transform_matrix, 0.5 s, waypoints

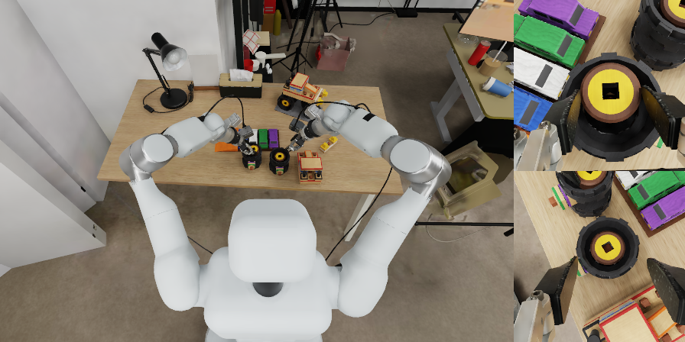R 608 -94 187, 23 45 -86, 89 -46 0, 61. L 653 62 98, 26 -47 -84, -88 -48 0, 51. Camera -171 20 1177, 55 2 -84, 2 -100 -1
right matrix: 0.400 0.886 0.234 0.608 0.763 -0.463 0.450 -0.094 0.508 -0.001 -0.862 0.187; gripper: 0.061
left matrix: 0.404 -0.876 0.262 0.653 -0.737 -0.482 -0.474 0.062 0.542 -0.002 -0.840 0.098; gripper: 0.051

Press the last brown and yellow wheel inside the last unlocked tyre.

right matrix: 0.399 0.886 0.235 0.608 0.763 -0.463 0.451 -0.094 0.508 -0.001 -0.861 0.187
left matrix: 0.413 -0.876 0.249 0.634 -0.743 -0.482 -0.465 0.094 0.527 0.007 -0.850 0.143; gripper: 0.038
